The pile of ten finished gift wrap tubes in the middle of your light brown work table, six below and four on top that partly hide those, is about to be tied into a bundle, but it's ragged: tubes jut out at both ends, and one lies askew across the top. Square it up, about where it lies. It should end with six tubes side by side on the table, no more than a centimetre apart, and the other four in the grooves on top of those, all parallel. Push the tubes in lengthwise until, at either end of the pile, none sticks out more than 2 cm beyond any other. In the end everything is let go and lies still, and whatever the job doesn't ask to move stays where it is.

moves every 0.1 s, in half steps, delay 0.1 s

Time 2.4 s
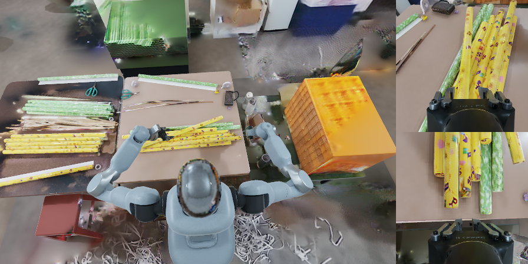C563 R580848427477589540492457590020e626774312 L454829418552576540543517411049e373771308

L513512520498506502500e508492534
L509506518500506502500
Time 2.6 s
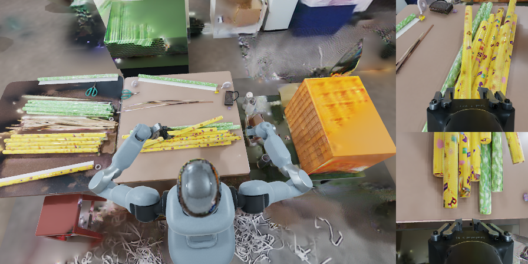C563 R580848427477589540492457590020e626774312 L455830420552576538541517410049e374771312

L506508513
R500502500 L504506511500502502500
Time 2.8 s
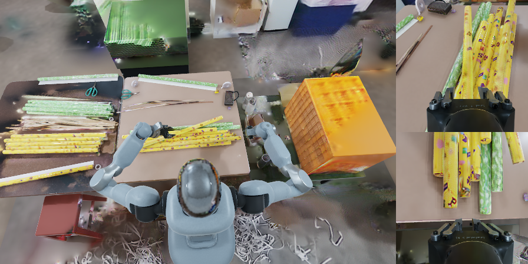C563 R580848427477589540492457590020e626774312 L456831422552577537539517410049e375771314

L503506509
L505504509500504500500
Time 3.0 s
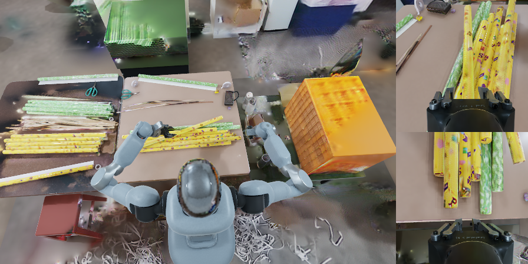C563 R580848427477589540492458590020e626774312 L457832423552577537538518409049e375771315

L505504507
L503506509498502502500
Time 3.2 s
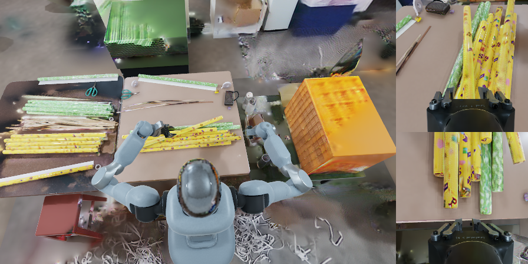C563 R580848427477589540492458590020e626774312 L457832423553577536537518409049e376772316

L503504507e501488516
L501502506e496488510
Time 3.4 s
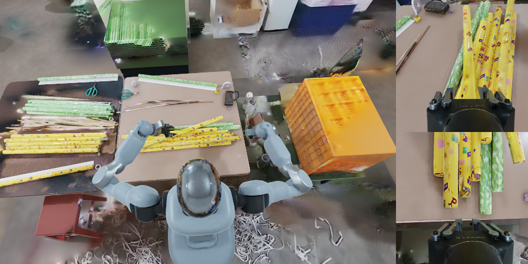C563 R580848427477589540492458590020e626774312 L458832424553577535536517408049e376771318

L495502503
hold
